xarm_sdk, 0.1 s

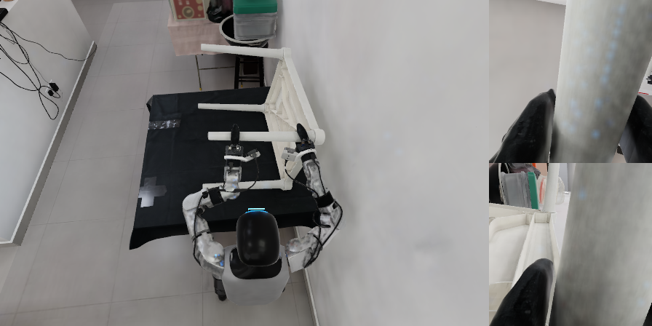R 435 -195 408, 97 17 16, -16 -1 99, 45. L 410 39 461, 86 -12 50, 51 1 -86, 37. Camera -186 40 1159, 55 -2 -84, -5 -100 -1
right.set_servo_cartesian([435.0, -194.9, 408.2, 81.0, 0.8, 99.9])
right.set_gripper_position(491)
left.set_servo_cartesian([409.9, 39.4, 461.0, -59.9, 4.3, -95.8])
left.set_gripper_position(401)

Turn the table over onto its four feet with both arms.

right.set_servo_cartesian([433.2, -209.4, 417.8, 79.4, 0.0, 97.4])
right.set_gripper_position(0)
left.set_servo_cartesian([417.7, 30.8, 435.0, -64.7, 5.9, -97.6])
left.set_gripper_position(0)
